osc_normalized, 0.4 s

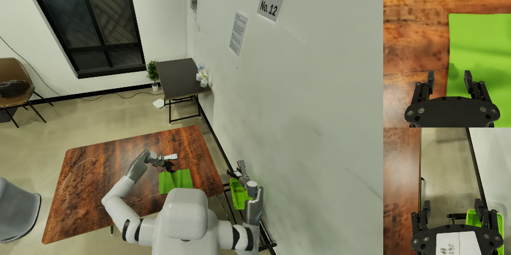R 467 -311 107, 77 25 -58, 29 -96 -2, 70. L 476 148 56, 17 -56 -81, -96 -28 -1, 48. Camera -108 -13 1226, 66 3 -75, 7 -100 2

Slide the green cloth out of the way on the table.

[0.000, 0.000, 0.000, 0.000, 0.000, 0.000, -1.00, -0.001, -0.013, -0.016, 0.004, 0.014, -0.056, -0.34]
